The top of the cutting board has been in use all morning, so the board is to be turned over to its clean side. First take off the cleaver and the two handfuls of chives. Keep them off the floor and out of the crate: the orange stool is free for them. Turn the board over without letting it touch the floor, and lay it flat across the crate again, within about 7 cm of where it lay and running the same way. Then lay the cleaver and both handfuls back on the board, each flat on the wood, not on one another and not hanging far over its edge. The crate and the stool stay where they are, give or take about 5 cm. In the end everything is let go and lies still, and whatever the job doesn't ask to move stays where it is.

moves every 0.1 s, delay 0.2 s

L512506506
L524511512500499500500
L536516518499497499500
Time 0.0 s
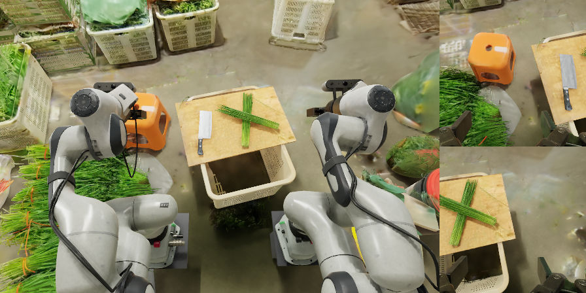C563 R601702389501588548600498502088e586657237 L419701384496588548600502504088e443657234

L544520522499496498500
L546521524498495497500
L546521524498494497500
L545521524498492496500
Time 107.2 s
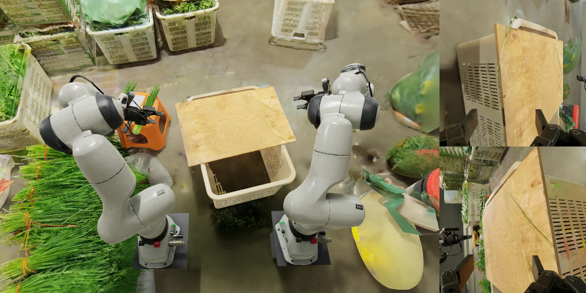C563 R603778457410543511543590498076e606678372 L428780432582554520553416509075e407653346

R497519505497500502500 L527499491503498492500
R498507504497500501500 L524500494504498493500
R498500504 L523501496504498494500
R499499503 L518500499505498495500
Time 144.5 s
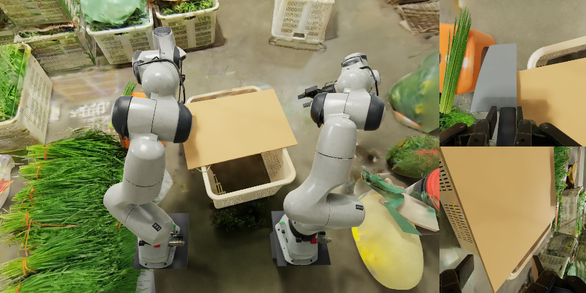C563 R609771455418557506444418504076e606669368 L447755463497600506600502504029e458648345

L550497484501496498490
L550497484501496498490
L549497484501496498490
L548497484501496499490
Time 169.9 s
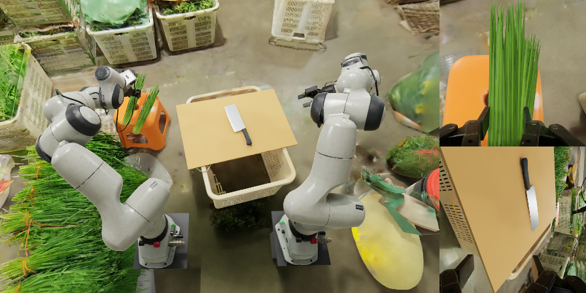C563 R609771455418557506444418504076e606669368 L387787474506592539600497491045e388670348

L544483494503494503490
L544482494503494503490
L544481494503494502490
L544480494503494502490
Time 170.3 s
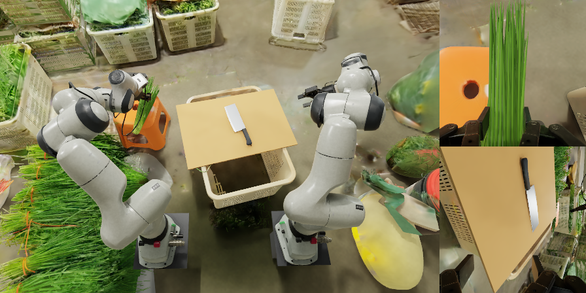C563 R609771455418557506444418504076e606669368 L401788469504592538600498496045e396663349

L543480495504495503490
L543481496504495503490
L544481497504495502490
L546481497504495502490
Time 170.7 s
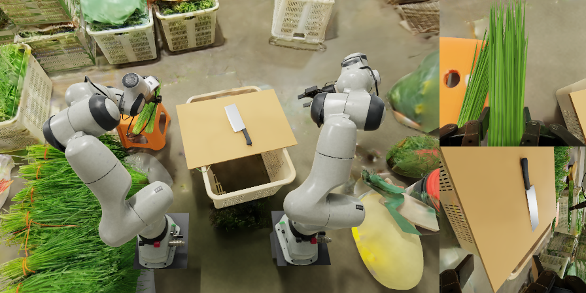C563 R609771455418557506444418504076e606669368 L414787463501593538600499501045e406657349

L546480498505495502490e546479499
L546480498505495502490
L547480498505495502490
L548479498504495501490
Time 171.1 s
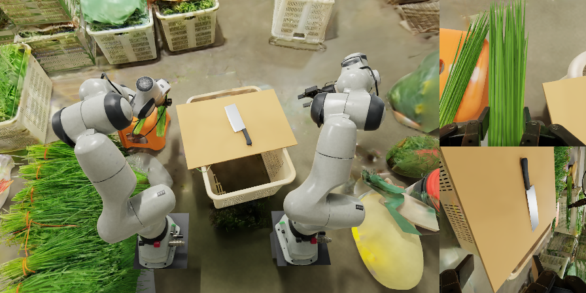C563 R609771455418557506444418504076e606669368 L427787458499593537600499506045e416652349

L549479498505496501490
L549479499505496501490
L548480498505496501490
L549480499505496501490
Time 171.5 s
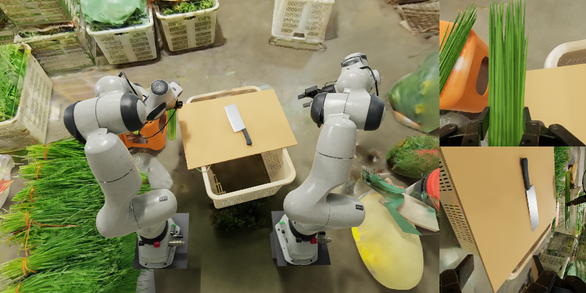C563 R609771455418557506444418504076e606669368 L441786453496593537599500511045e426648349

L550481498504496501490
L549481498504496501490
L549481498504495501490
L549481498504495501490
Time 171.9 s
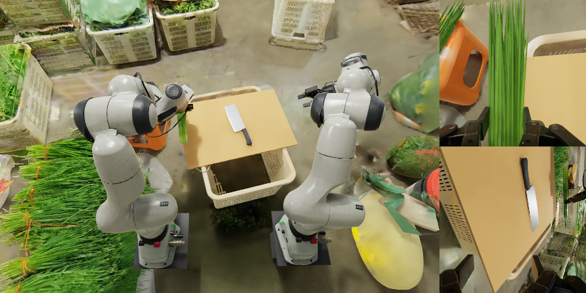C563 R609771455418557506444418504076e606669368 L455786448495593537599500515045e434646347

L549481498504496501490
L550481498504496501490
L550482498504496501490e530494488
L551482498504497501490e529495489
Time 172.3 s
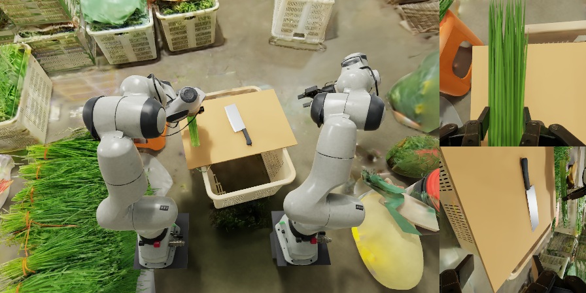C563 R609771455418557506444418504076e606669368 L468785443493593537598500520045e441645345

L552484498504497501490
L553486497504497501490
L553490498504498500490
L553494500504499500490
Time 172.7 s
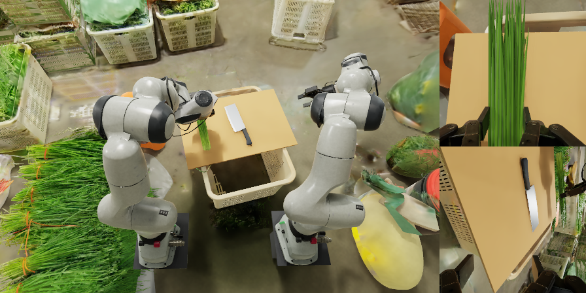C563 R609771455418557506444418504076e606669368 L481785437490593537597501523045e447644344

L549501503504500500490
L544506506504500500490
L538509511504500500490
L530513515504500500490
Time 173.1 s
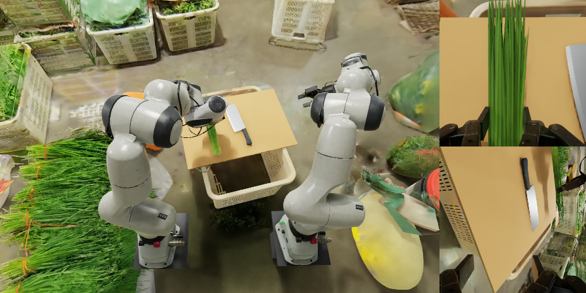C563 R609771455418557506444418504076e606669368 L492787431489592537597501524045e452645343

L524514519504501499490
L520513520504501499490
L520510521504501499490
L521506520504501498490
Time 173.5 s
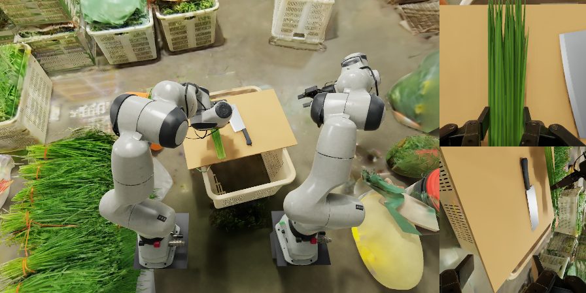C563 R609771455418557506444418504076e606669368 L495792430488592536597503525045e455647345

L522504520504502498490
L522503520504502498490
L522504519504501498490
L521505519504501498490
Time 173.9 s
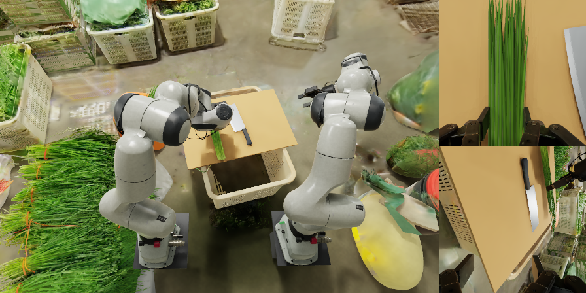C563 R609771455418557506444418504076e606669368 L495796430488592536597503525045e457649347

L522503518504501497490
L522501518504502497490
L522498518504502497490
L522497518504501497490
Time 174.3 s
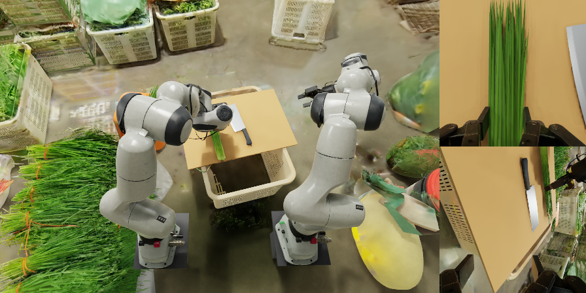C563 R609771455418557506444418504076e606669368 L495798430487592536597503525045e457651348

L522496517504501498490
L522495517504501498490
L519496516504502498490
L513497512503501499490
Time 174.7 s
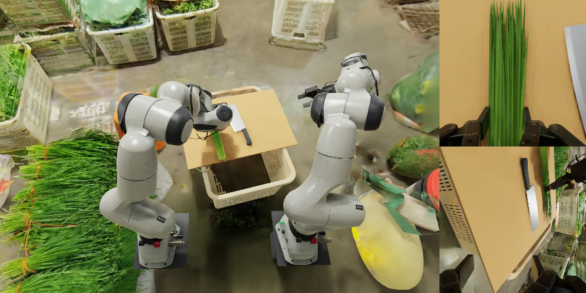C563 R609771455418557506444418504076e606669368 L497798432489592537597502525045e458651349

L505499507
L499500503
L496500501
L496500500
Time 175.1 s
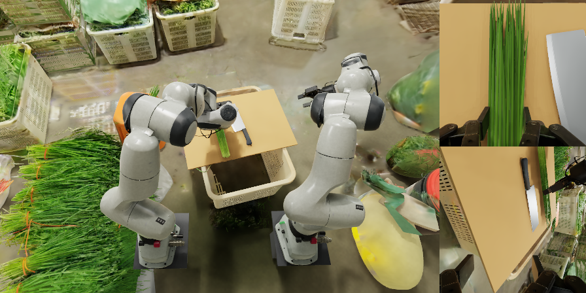C563 R609771455418557506444418504076e606669368 L502797435490591540597500524045e461653349

L497499499
L498499498
L499499498
L499499498
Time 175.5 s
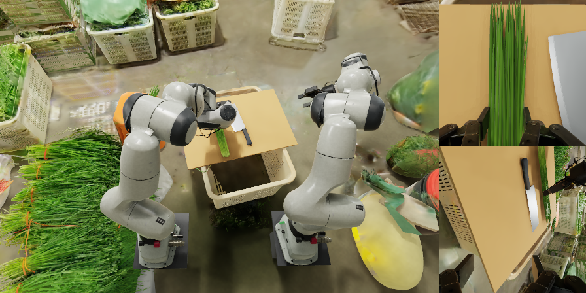C563 R609771455418557506444418504076e606669368 L500797435490591540597500524045e460653350

L499499498
L499499498
L499499498
L499499498
L499499498
L500499498
L500499498
L500499498
L500499498
L500499498
L500499498
hold
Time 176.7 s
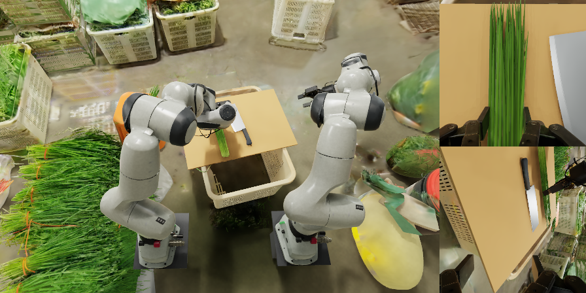C563 R609771455418557506444418504076e606669368 L501797435490591540597500524045e460653350

hold
hold
L500498500
hold
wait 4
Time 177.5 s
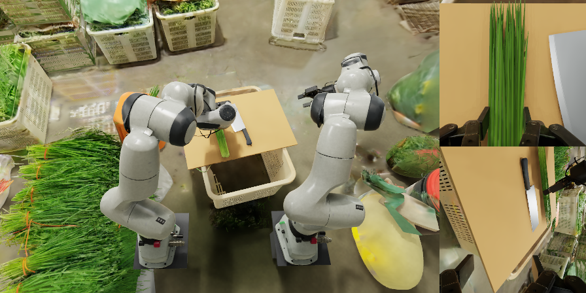C563 R609771455418557506444418504076e606669368 L501797435490591540597500524045e460652349

hold
L500500500500500500522
L500500501500500500522
L500500500500500500522
L500500500500500500514
hold
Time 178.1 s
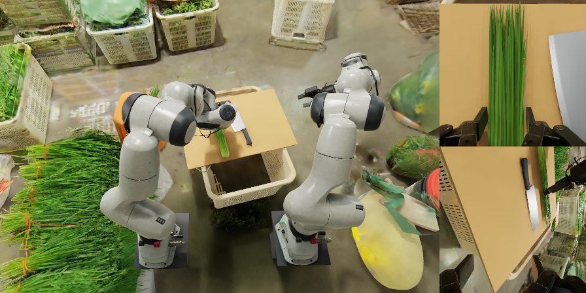C563 R609771455418557506444418504076e606669368 L501796435490591540597500524065e460652349

L499504499
L499504498
L499504499
L499503500
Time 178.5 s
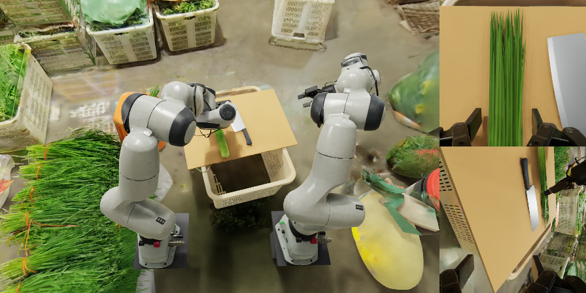C563 R609771455418557506444418504076e606669368 L501796435490591540597500524067e460652349

L500503500
L500502501
L500502501
L500487501
L499472501
L489464505
L477459508
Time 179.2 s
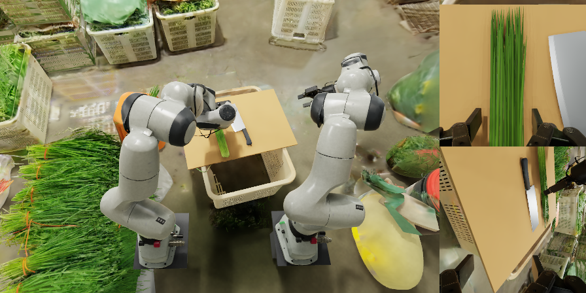C563 R609771455418557506444418504076e606669368 L501795435490591540597500524067e459651348

L463465509499500500500
L455474509
L452484509497502500517
L455491509497503499517
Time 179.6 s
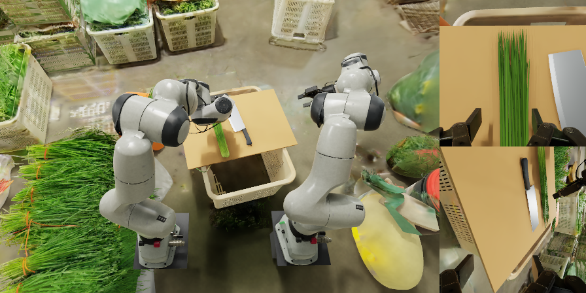C563 R609771455418557506444418504076e606669368 L495787439490591541597501523067e455648346

L458495509497505498516
L459497510497505498500
L460498511497506498500
L460498513497506498500
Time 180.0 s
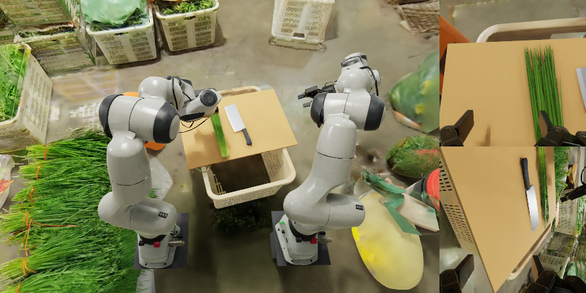C563 R609771455418557506444418504076e606669368 L478784444490591539598503518084e447646346

L461499514497506497500
L462501515497506497500
L462503515497506497500
L463505516497506497500
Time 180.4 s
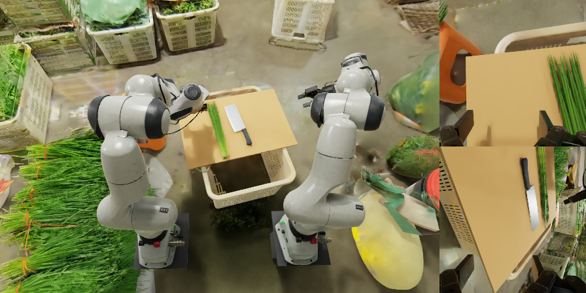C563 R609771455418557506444418504076e606669368 L464783449493592537599503511084e440646347

L463507518497506497500
L464506521498506497500
L463506524498506497500
L463506526498505496500
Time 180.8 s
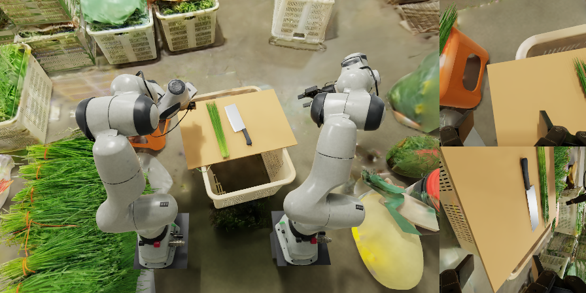C563 R609771455418557506444418504076e606669368 L450784452495594535600504504084e431647348

L463506526498505497500
L462507526497505497500
L462507525497506497500
L462507526497506497500
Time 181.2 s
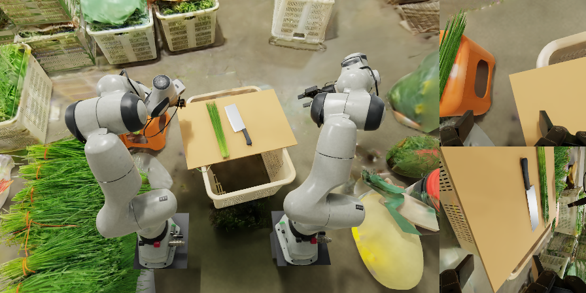C563 R609771455418557506444418504076e606669368 L436785457498594533600503498084e422650349

L462507526497506497500e472521510
L461508526497505497500e473522511
L462510526497505497500
L463511526497506497500
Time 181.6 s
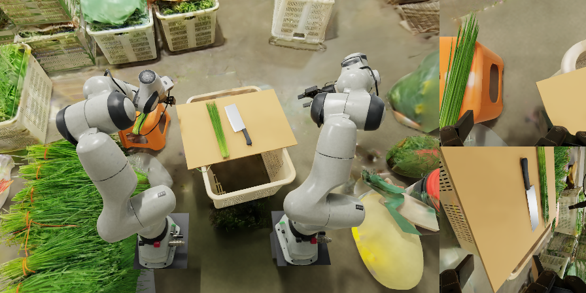C563 R609771455418557506444418504076e606669368 L423786463500595531600503491084e413654351

L464513526497506496500
L463514526498506496500
L463517526498505496500
L464520526498505496500
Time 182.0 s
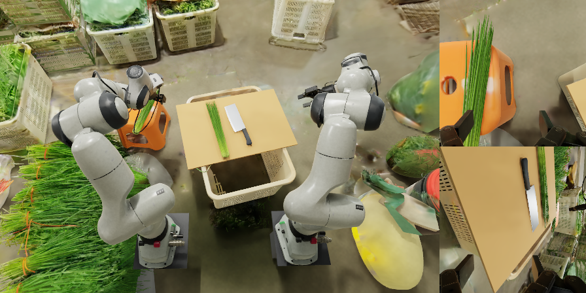C563 R609771455418557506444418504076e606669368 L410789468501596528599504484084e406660353

L478516521498503496500
L483518520499502495500
L487519519499502495500
L488518517499502496500
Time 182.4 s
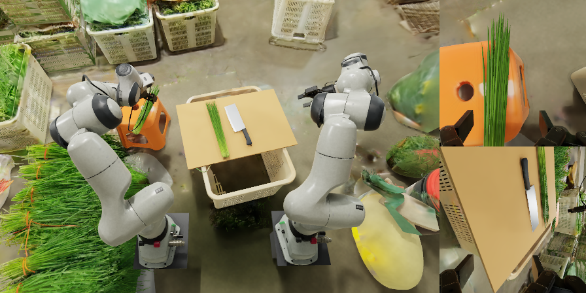C563 R609771455418557506444418504076e606669368 L398793472502596526598504479084e400667355

L491514515499501496500
L494514513500500496500
L496514511500500496500
L497513510500500496500
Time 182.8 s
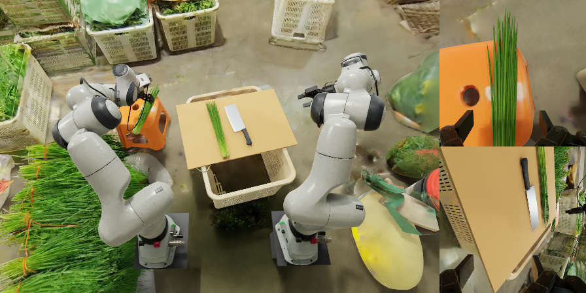C563 R609771455418557506444418504076e606669368 L394798475503597526597503477084e398673357

L497513509500500497500
L497512508500500497500
L497511508500499497500
L497511508
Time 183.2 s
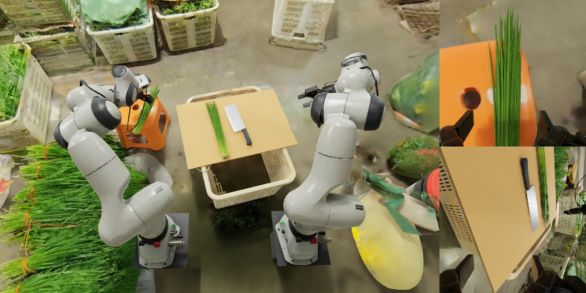C563 R609771455418557506444418504076e606669368 L393801476504597526597502477084e397676358

L496511508
L497509507
L498507506
L499505505
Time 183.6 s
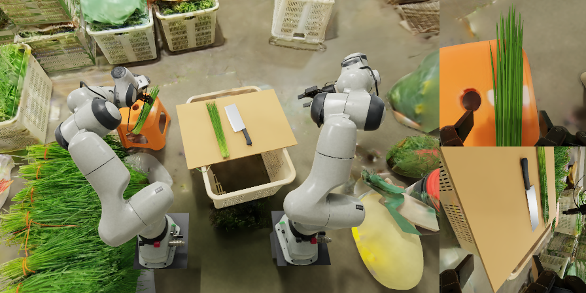C563 R609771455418557506444418504076e606669368 L392803477504597526597502477084e396678359

L500503505
L501502504
L501502503
L502501502
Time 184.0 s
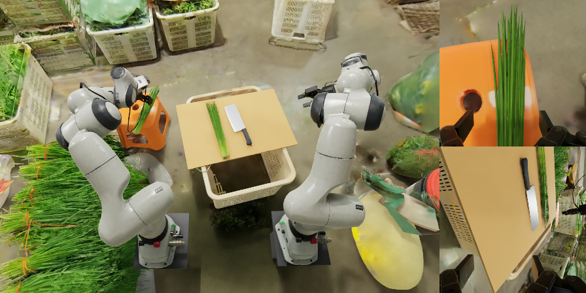C563 R609771455418557506444418504076e606669368 L391804477505596526597501477084e395680360

L503500502
L504500501
L503499501
L502499500
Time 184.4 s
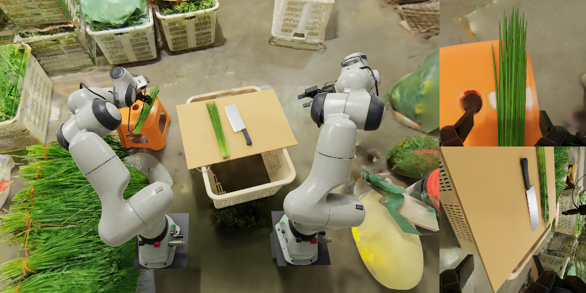C563 R609771455418557506444418504076e606669368 L391805478506596526597500478084e395680360

hold
hold
hold
hold
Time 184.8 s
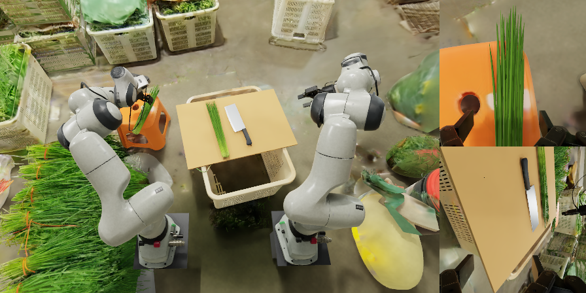C563 R609771455418557506444418504076e606669368 L392805478506597525597500477084e396681360

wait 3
L500511499499501500500
L500521500
L500522501
L500526503
L500525504
L500523506
L499519507502502502500
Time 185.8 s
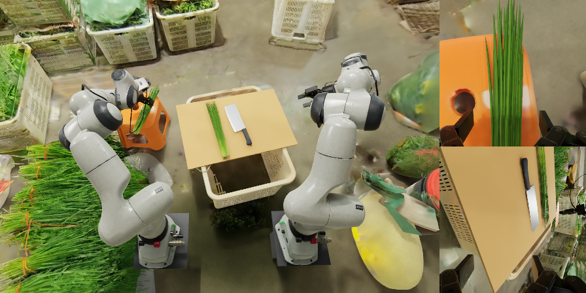C563 R609771455418557506444418504076e606669368 L392811476508597523597498478084e395684361

L499514508503502502500
L498511507503502502500
L498511507503501502500
L497511506502501503500
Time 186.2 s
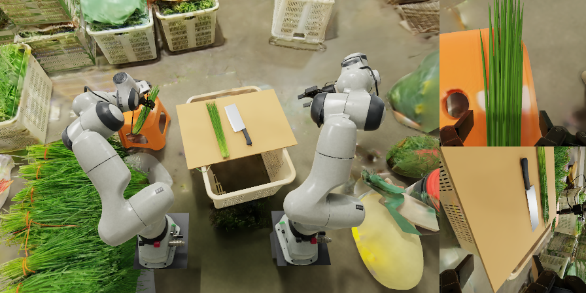C563 R609771455418557506444418504076e606669368 L393815477508597523597497477084e395687362

L498512506502501503500
L499512506502501503500
L499509507502501502500
L498507506502501502500
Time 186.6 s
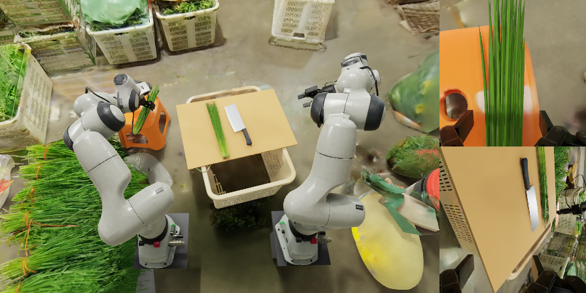C563 R609771455418557506444418504076e606669368 L393818477508597523597498477084e395689363

L498504506502501502500
L498503506502501502500
L498502505502501502500
L499503505502502502500
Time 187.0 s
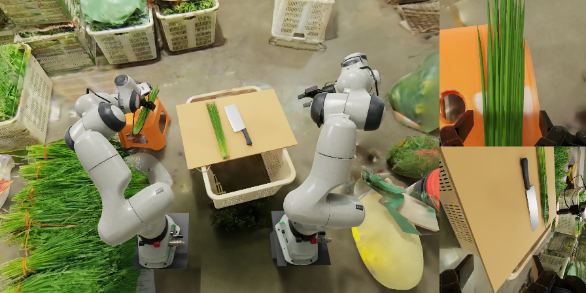C563 R609771455418557506444418504076e606669368 L393819477508597523597497478084e395690364

L499503504502502502500
L499503503502501502500
L499502502
hold
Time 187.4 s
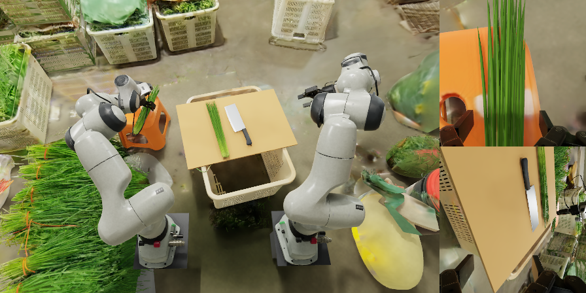C563 R609771455418557506444418504076e606669368 L393819478507597525597499476084e396691364

hold
L499498500
hold
hold
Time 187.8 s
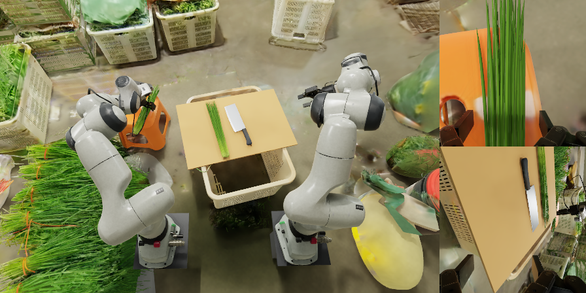C563 R609771455418557506444418504076e606669368 L392820478507596525597500476084e396691364

hold
hold
hold
hold
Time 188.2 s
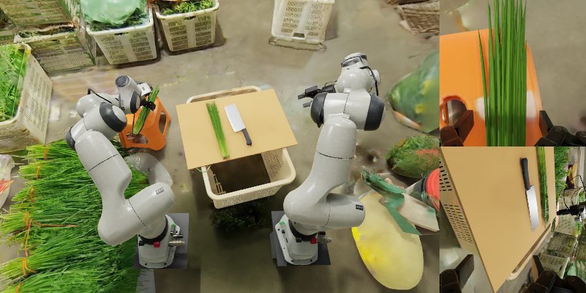C563 R609771455418557506444418504076e606669368 L392819479506596526597500476084e396691364

hold
L500499498499501500460
L500499498499501500460
L500499498499501500460
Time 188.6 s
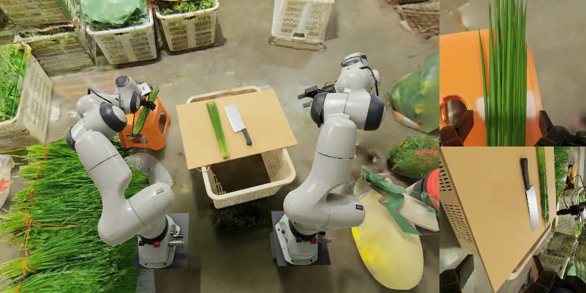C563 R609771455418557506444418504076e606669368 L392819479506596526597500477082e396691364

L500499498499500500460
L500500498499500500460
L500500498500500500460
L500500498500500500460
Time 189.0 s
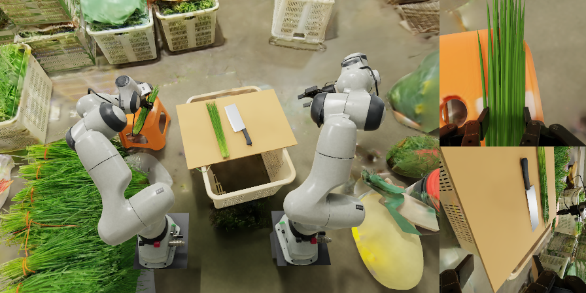C563 R609771455418557506444418504076e606669368 L392819479506596526597500477045e396691364

L500500498500500500460
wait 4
L500487498
L500474498
L500456498
L501441498
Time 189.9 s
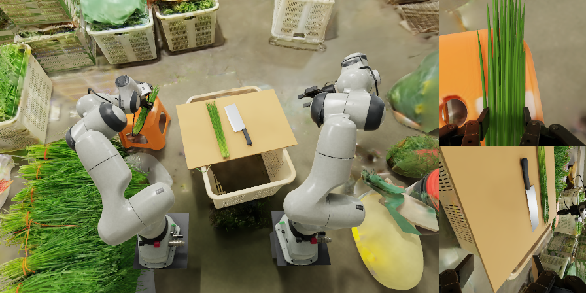C563 R609771455418557506444418504076e606669368 L392819478506597525597500476045e396689363

L508429495499498499490
L516424490499496498490
L526433484500494498490
L534443480500493497490
